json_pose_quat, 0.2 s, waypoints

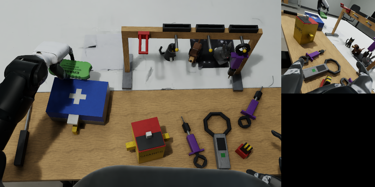R 320 -255 154, 54 79 -28, 82 -43 37, 97, tips 5 80 162, 3 191 169, 0 109 113, -18 110 112, -34 114 112. L 560 266 101, 2 -31 -95, 100 -8 4, 49, tips 15 84 168, 17 154 175, 13 100 115, 31 105 113, 47 106 109. Camera 103 25 872, 45 3 -89, 7 -100 0
{"right": {"position": [0.320, -0.255, 0.154], "rotation": [0.170, -0.621, -0.504, -0.576], "gripper": 0.097, "thumb": [0.005, 0.080, 0.162], "index": [0.003, 0.191, 0.169], "middle": [0.000, 0.109, 0.113], "ring": [-0.018, 0.110, 0.112], "little": [-0.034, 0.114, 0.112]}, "left": {"position": [0.560, 0.266, 0.101], "rotation": [0.121, 0.729, 0.667, -0.099], "gripper": 0.049, "thumb": [0.015, 0.084, 0.168], "index": [0.017, 0.154, 0.175], "middle": [0.013, 0.100, 0.115], "ring": [0.031, 0.105, 0.113], "little": [0.047, 0.106, 0.109]}}

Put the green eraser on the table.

{"right": {"position": [0.320, -0.254, 0.155]}, "left": {"position": [0.588, 0.270, 0.091], "rotation": [0.137, 0.694, 0.700, -0.095], "gripper": 0.000}}
